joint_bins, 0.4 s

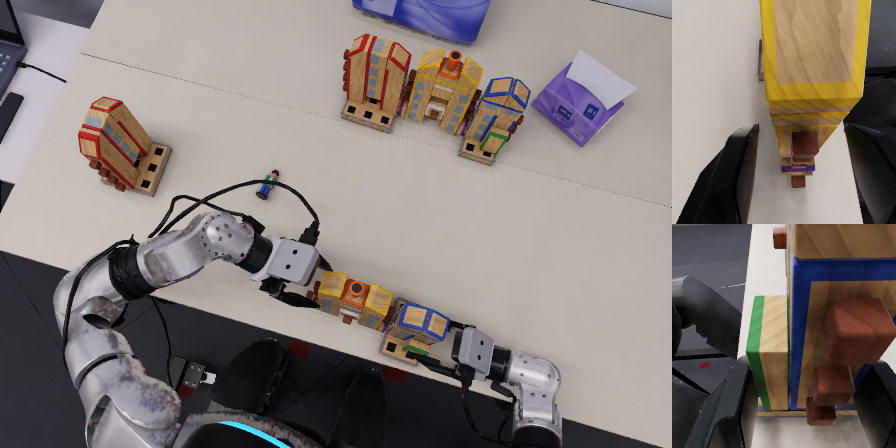R joints -37 -53 59 38 54 -35 78, 246 -114 47, -8 93 -35, 100 8 -2, 47. L joints -38 60 -25 -27 -38 45 -57, 241 53 134, 5 -78 -62, -100 -8 1, 49. Camera 137 -22 857, 26 12 -96, 43 -90 0

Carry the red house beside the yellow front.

128 128 129 128 128 128 128 11 136 134 137 123 124 129 132 152
